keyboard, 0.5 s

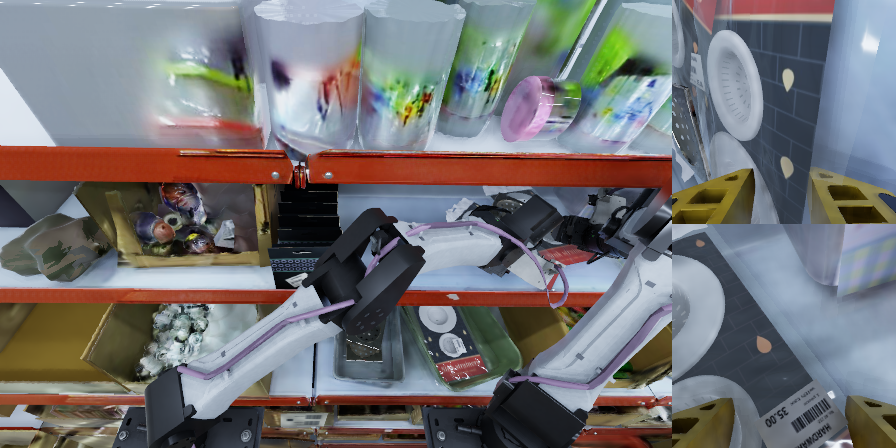R 571 530 495, 20 64 74, 95 5 -31, 56. L 373 529 437, 47 70 54, -46 72 -53, 26. Camera 874, 1 72 70, 100 -2 0

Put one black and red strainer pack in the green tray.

R> d8 f3 i1 j3 x8 L> a11 f5 s7 i2 e1 l1 x26
